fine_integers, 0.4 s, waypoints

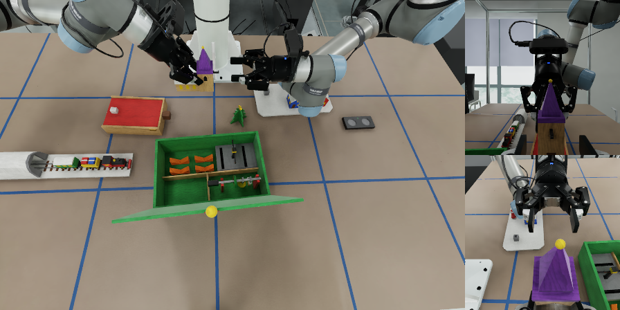R 330 -44 246, 0 65 -76, 100 -1 -1, 45. L 332 57 270, -1 -100 -1, -100 1 0, 66. Camera 804 7 707, -41 7 -91, 6 100 5
32973,-4417,24566,-18218,-18049,-6603,4488,33215,5651,27022,12114,-12206,11944,6556

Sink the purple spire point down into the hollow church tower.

32973,-4411,24590,-18219,-18049,-6604,477,32986,-2522,27025,12100,-12099,12064,6572
